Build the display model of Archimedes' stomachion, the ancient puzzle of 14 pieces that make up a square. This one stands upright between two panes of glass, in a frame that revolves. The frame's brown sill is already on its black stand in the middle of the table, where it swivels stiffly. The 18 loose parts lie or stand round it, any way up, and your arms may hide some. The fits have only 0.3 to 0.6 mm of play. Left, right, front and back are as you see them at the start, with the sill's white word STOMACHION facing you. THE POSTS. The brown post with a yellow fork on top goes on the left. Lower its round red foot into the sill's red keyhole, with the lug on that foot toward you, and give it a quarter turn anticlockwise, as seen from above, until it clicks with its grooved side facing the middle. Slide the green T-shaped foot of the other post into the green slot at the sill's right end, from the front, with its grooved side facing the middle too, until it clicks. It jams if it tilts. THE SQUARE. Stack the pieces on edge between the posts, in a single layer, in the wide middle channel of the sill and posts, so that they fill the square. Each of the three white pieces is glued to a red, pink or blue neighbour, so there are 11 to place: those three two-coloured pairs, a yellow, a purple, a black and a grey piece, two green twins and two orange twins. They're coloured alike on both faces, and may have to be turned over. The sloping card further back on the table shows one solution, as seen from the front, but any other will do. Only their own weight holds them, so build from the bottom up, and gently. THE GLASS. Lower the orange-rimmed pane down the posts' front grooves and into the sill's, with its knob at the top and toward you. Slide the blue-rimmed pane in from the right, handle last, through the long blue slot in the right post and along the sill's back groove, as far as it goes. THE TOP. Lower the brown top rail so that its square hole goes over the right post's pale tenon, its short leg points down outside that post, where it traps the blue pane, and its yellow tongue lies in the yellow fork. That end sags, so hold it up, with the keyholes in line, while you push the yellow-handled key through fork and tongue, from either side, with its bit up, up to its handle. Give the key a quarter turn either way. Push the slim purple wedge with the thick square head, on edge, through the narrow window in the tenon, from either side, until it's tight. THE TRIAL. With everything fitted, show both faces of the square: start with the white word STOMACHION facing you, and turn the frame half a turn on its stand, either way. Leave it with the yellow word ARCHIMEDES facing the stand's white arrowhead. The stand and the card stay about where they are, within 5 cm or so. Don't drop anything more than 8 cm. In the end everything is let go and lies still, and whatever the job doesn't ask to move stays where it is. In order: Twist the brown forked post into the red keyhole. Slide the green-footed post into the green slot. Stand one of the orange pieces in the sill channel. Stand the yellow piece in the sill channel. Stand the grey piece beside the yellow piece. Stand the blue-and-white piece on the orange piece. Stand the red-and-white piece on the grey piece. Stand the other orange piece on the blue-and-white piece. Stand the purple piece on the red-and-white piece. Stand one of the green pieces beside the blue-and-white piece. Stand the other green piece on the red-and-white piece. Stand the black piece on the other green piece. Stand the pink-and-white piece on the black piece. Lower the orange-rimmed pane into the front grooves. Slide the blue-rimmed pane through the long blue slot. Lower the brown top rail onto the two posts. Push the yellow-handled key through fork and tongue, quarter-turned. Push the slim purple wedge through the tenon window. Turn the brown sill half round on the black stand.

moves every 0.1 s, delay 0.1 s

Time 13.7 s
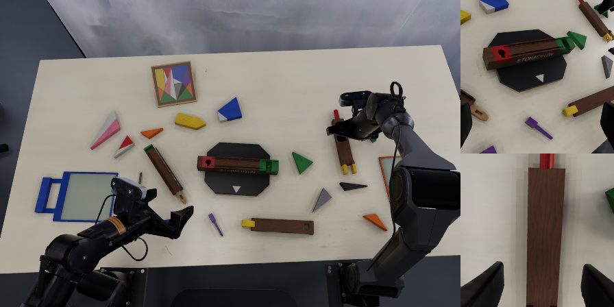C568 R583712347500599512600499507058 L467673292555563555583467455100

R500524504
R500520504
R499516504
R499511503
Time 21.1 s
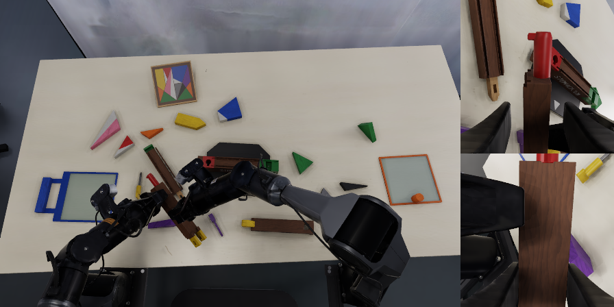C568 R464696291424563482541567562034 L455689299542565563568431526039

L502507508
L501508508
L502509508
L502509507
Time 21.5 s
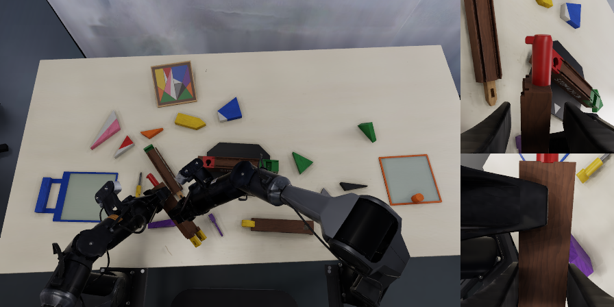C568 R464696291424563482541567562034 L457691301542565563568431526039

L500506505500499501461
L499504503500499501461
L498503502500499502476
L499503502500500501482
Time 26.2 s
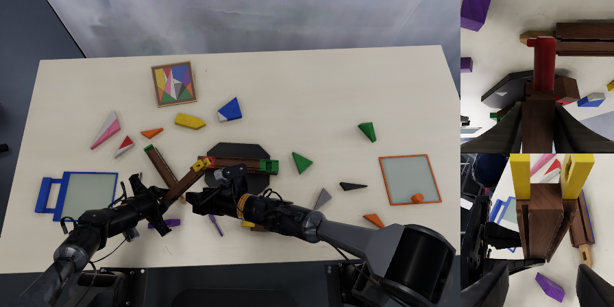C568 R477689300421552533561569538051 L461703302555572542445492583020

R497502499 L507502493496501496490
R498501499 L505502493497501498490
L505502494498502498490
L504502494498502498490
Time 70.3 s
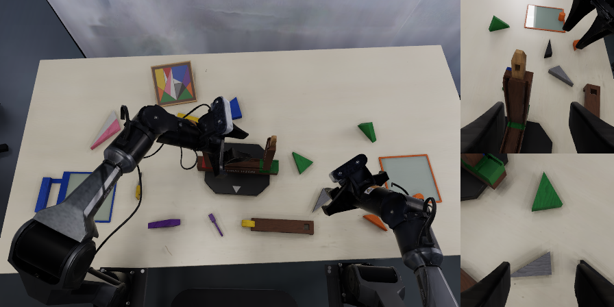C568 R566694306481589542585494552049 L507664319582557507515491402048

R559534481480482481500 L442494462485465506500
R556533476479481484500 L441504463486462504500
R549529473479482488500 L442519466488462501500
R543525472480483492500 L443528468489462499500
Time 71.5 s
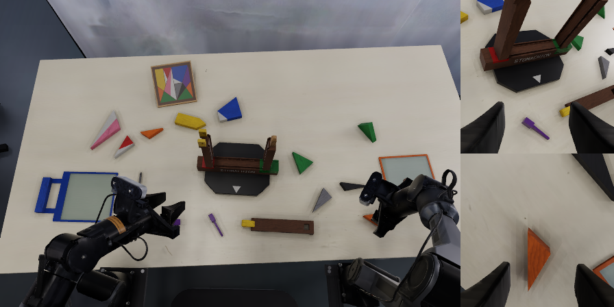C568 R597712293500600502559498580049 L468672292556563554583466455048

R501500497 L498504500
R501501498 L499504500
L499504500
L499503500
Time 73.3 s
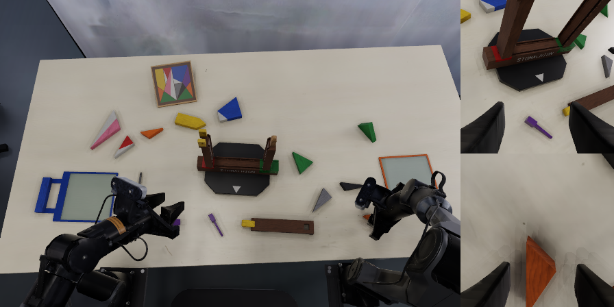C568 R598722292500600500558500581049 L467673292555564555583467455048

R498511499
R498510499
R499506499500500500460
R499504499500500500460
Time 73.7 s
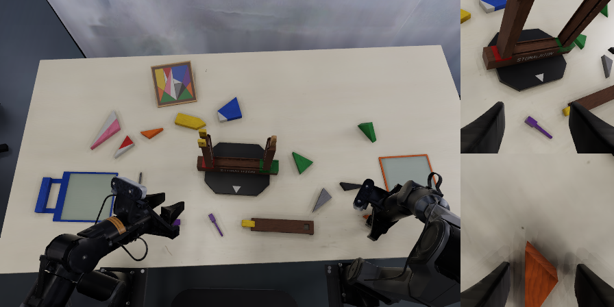C568 R598725292500600500558500581042 L467673292555564555583467455048

R498502499500500500465
R498502500500499499478
R499502500500500499478
R499501499500500500478
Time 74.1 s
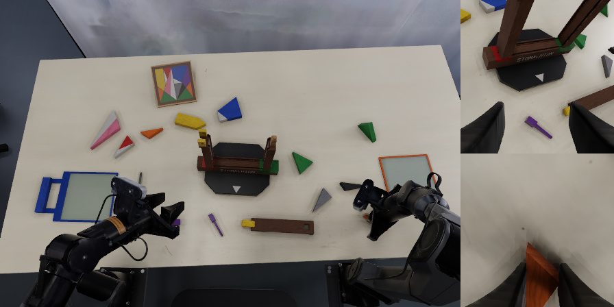C568 R598726292500600499558500582023 L467673292555564555583467455048

hold
hold
R499501500
R499501500
R499501499
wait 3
R499493500
R500484500
R494478498500503501490
R489474497500507502490
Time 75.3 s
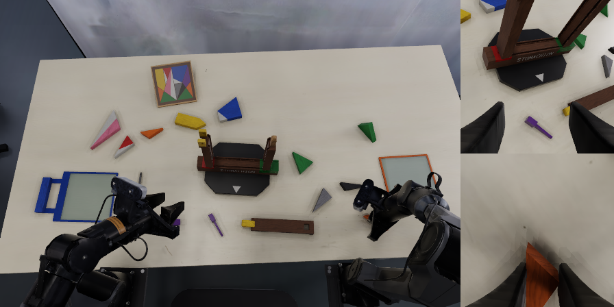C568 R598724292501600499558500582023 L467673292555564555583467455048

R478473492501512504490
R469473489501517505490
R457476491500525509490
R447479493498531513490
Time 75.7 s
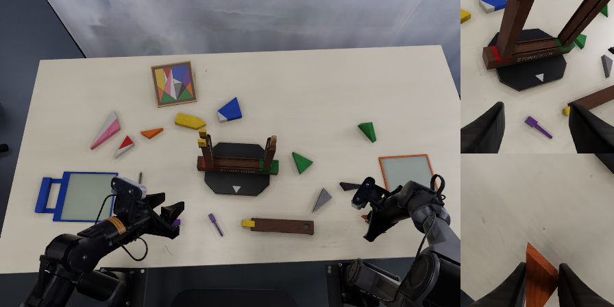C568 R591716289498600500567502575023 L467673292555564555583467455048

R441483500496535516490
R438484506494537517490
R437485510491537517490
R437484513490537517490
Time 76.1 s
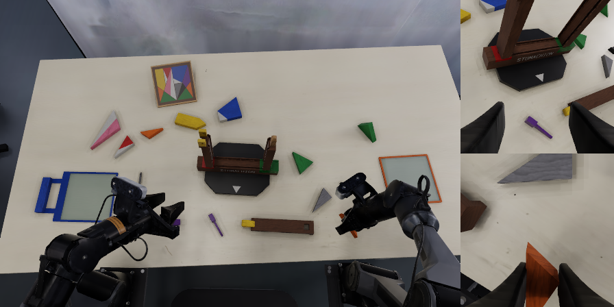C568 R573712288482598497587517546023 L467673292555564555583467455048

R437484512487536517490
R436485510483536516490
R435485507480534515490
R435485504477534514490
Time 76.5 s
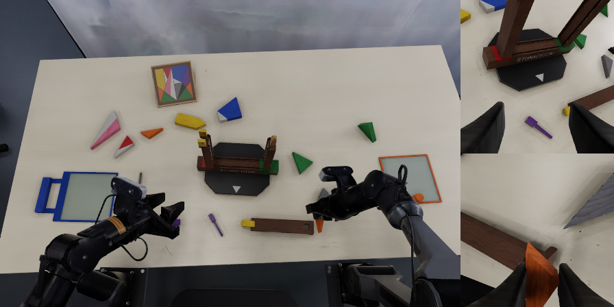C568 R553708291465594494593535506023 L467673292555564555583467455048

R434485500475532512490
R433485497473531511490
R431485493471529509490
R430485491470528508490
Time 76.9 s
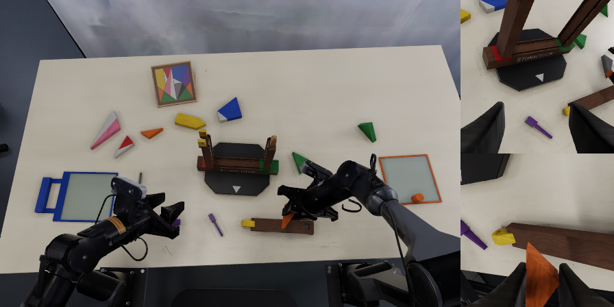C568 R533706291452586484584540464023 L467673292555564555583467455048

R428486489469526506490
R427487488468524505490
R427491489470521503490
R428495491473518502490
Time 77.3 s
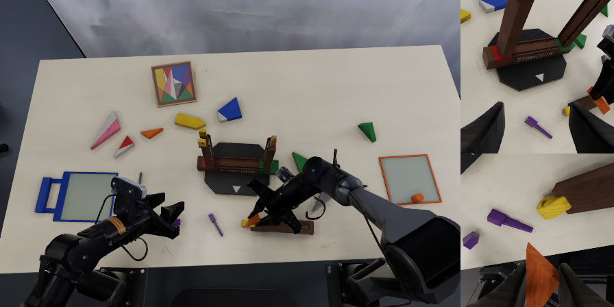C568 R511704286443577471568525431023 L467673292555564555583467455048

R434499492478514502490
R441502494482512501490
R452503495486510501490
R460502496488508501490
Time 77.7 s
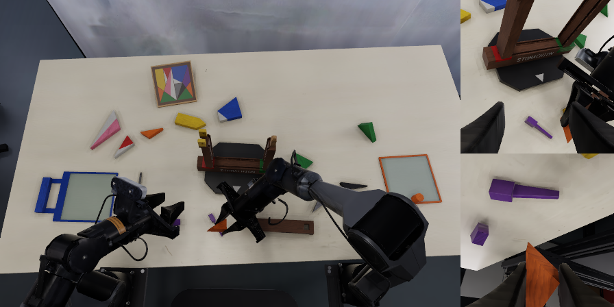C568 R491706282439570462558506419023 L467673292555564555583467455048

R475498498493505501490 L501509497493498498500
R486495500496503501490 L502519494486495496500
R493493501 L504529489476492493500
R494493501 L505534484469489490500
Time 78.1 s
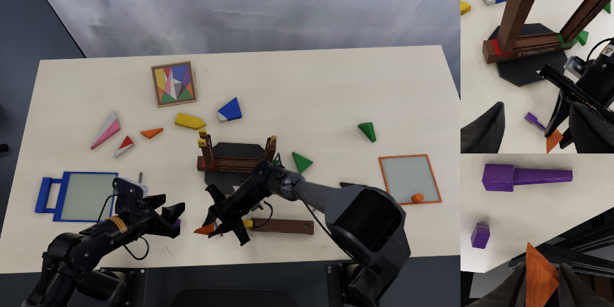C568 R484708281438568460553499416023 L467676292554566551584463459048

R495494501 L507534480465487487492
R495494501 L509533478463486485492
R496495501 L510528478462485484489
R497496500 L511523478463484484493
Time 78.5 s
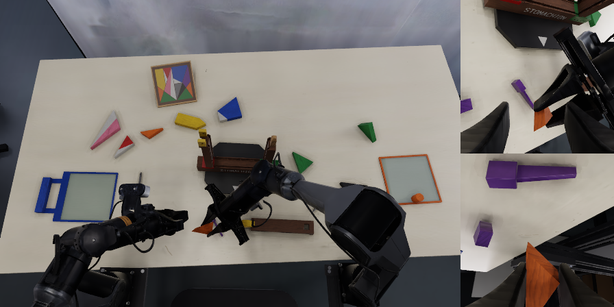C568 R483707281438567461553499415023 L469688287557575534581443488039

R498497499 L511516480466485485500
R500498499 L511512481470486486500
R500498498 L510507485475489488500
L509504487479490489500
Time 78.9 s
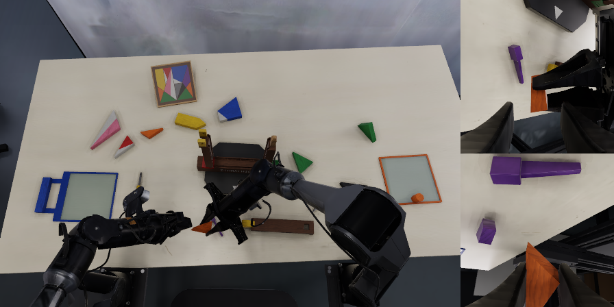C568 R483707282437567461552499415023 L471694282564575519571433523035

L507501492486494493500
L505499494492497495500
L504498496496499497500
L503497496497500497500
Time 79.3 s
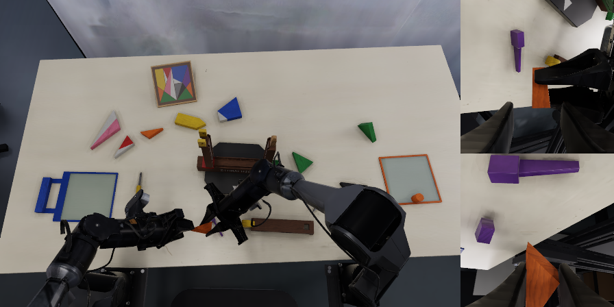C568 R483707281437567460552499415023 L472695280567573515565433535035

L503497496497500497500
L503498496497500497500
L503498496497500498500
L502499498
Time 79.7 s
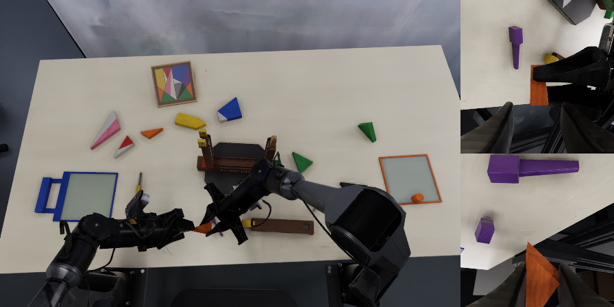C568 R483707281437567460552499415023 L473695280568572514564432537035

hold
hold
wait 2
L505504500
L510508501
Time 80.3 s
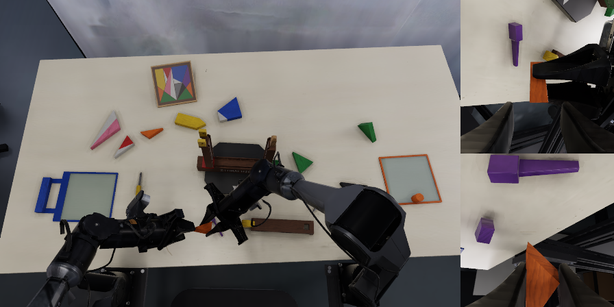C568 R483707281437567460552499415023 L473695279569571513563432538035

L508507502
L507509504
L507509504
L507510503
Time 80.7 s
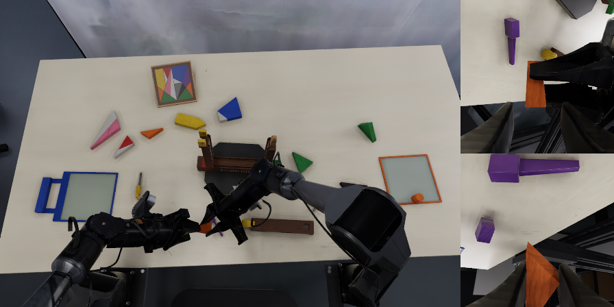C568 R483706281437567460552499415023 L476697279570571512562432539035

L505508504
L504508504
L504508503
L504509503
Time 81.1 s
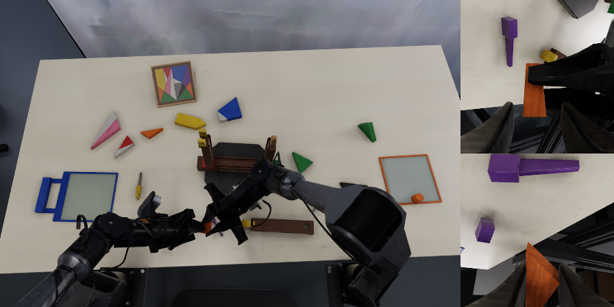C568 R483706281437567460552499415023 L479699280570571512562432539035

L503508503
L501506503502500501466
L499504502502500501466
L499503502502500501480
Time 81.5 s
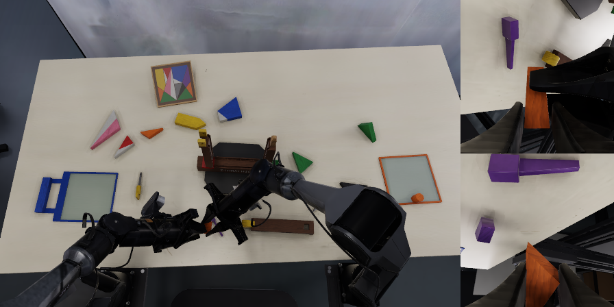C568 R483706281437567460552499415023 L480701280570571511562433540018

L499502502502500501486
L498502502502500501486
L498502502502500501486
L499501502
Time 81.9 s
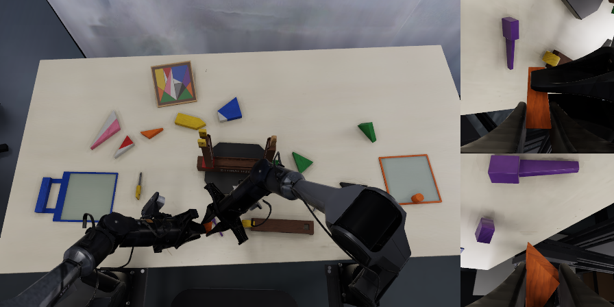C568 R483706281437567460552499415023 L480701280570571511562433540015

L499501502
hold
hold
R500500500500500500524
R500500500500500500524
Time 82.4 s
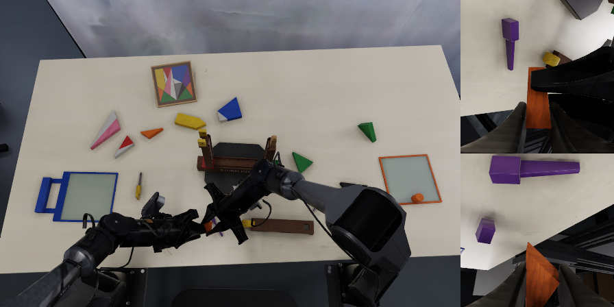C568 R483707282437567461552499415024 L480701280569571512562432539015

R500500500500500501519
L501499498
L501499497
L501499497
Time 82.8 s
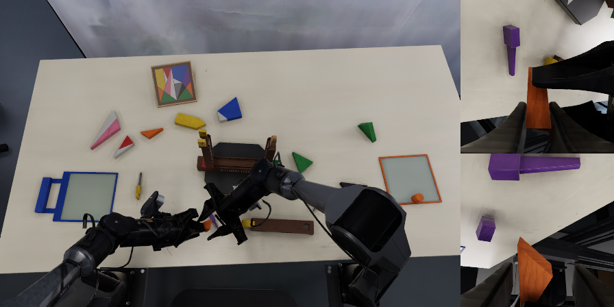C568 R483706281436566460552499414045 L480702281568572514563432538015

R501502500 L501499498
R508495503 L501499498
R514488507 L501499498
R521481511500500499500
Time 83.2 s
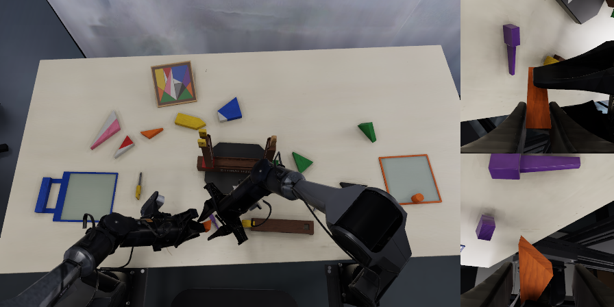C568 R483705282436566460552500415045 L480702281569572513563432538015

R526479514
R519486516499506499500 L496500498494494499490
R510494518499511501500 L491501497489488498490
R505501521499516501489 L486502495483480496490
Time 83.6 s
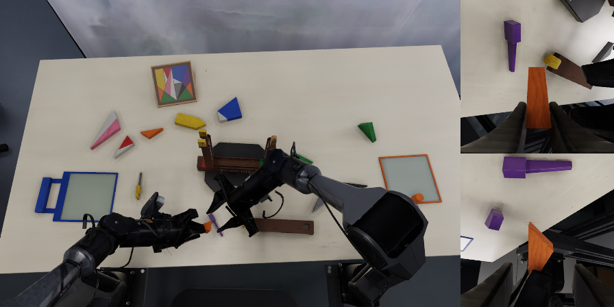C568 R489699286435565462551500414045 L479702280569571512561433543015

R503504524499520502489 L483502494480475495490
R503504525499520501493 L484502495476472494490
R504504523500518501500 L487501497474471493490
R503502517500511501500 L493498504473471491490
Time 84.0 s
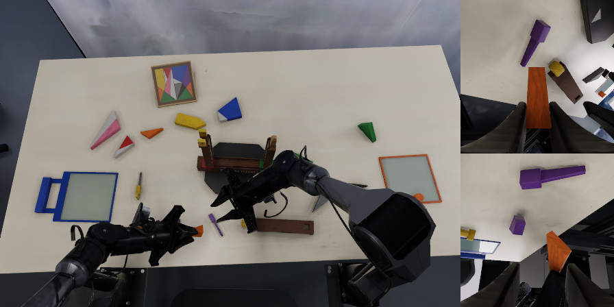C568 R490700291428564473534498406034 L475702278570570515540444572015

R502502511501506500500 L498496510473470490490
R502501507501503500500 L506494519473471490490
R502502505 L512492527471470489490
R502501505 L514493532473472490490
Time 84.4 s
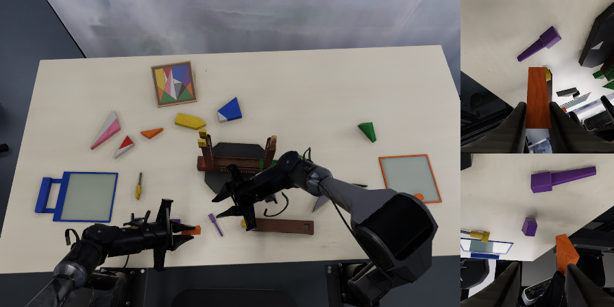C568 R490700293426563477528498404034 L474702280573567517509467594015

R502501506 L514494535476474492490
R501501505 L512497531481479494490
R501501503 L510498527485482495490
L506499519491489498490
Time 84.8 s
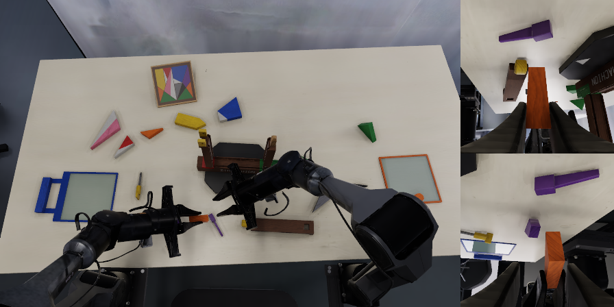C568 R491700294426563478527498404034 L479701288575564517482494598015

L503499513496493499490
L500500509500497500490
L499500507
L499500507
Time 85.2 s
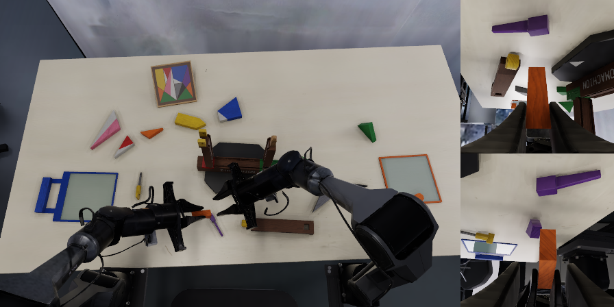C568 R491701295426563478527499404034 L480701291575563518476501597015

L499500506
L499500506
L499499504
L500499503
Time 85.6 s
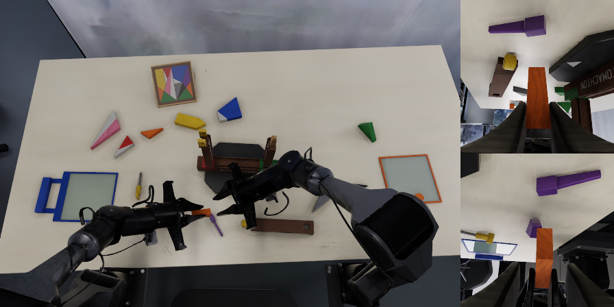C568 R491701295426563478527499404034 L480701291575564519475501597015

hold
hold
hold
hold
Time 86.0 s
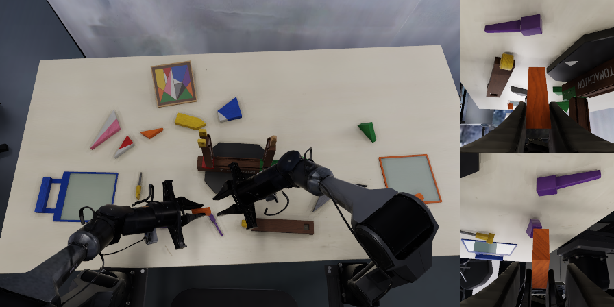C568 R491701295426563478527499404034 L480701292575564520475500597015

hold
R495504499
R490507498501500501500
R487511496
R487513495
R489512496
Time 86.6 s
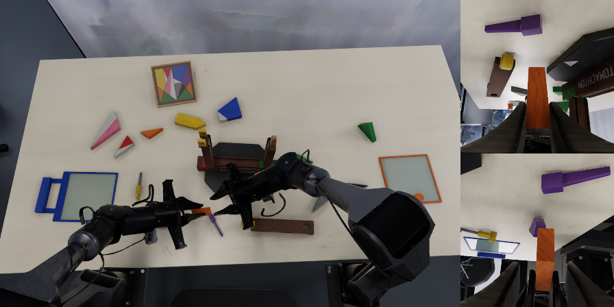C568 R488702295425563480526501403034 L480701292575564520475500597015

R491510497499499500500
R492509497
R491508498
R491508498
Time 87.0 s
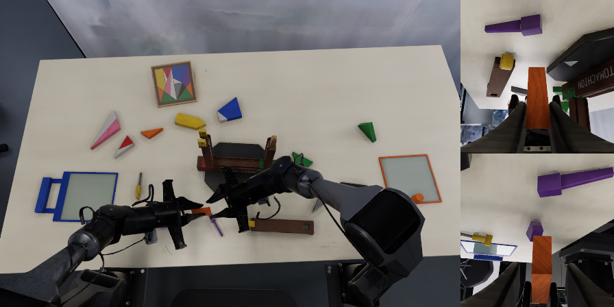C568 R486704293425562479526500403034 L480701292575564520475500597015

R491507498
R493505499500500500466
R495503500500500500466
R496502500500499500480
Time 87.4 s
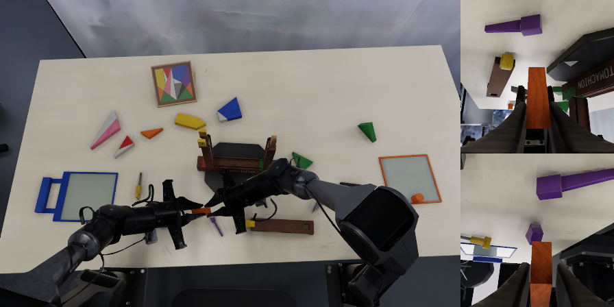C568 R484706293425562480526500403017 L480701292575564520475500597015

R497502499500499500486
R496502499500499500486
R497502499500499500486
R497502499
R498501499
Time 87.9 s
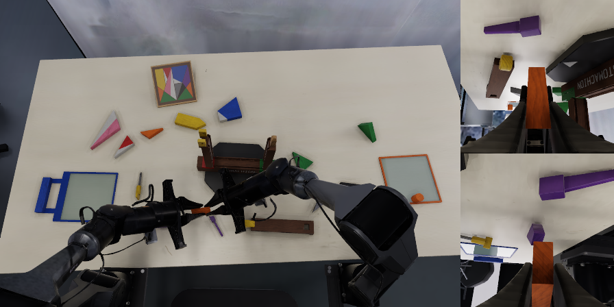C568 R484706293424562480526500403015 L480701292574564520475499597015

R498501499
R498501498 L501499498
R499500498 L501499498
R499500498 L501499498
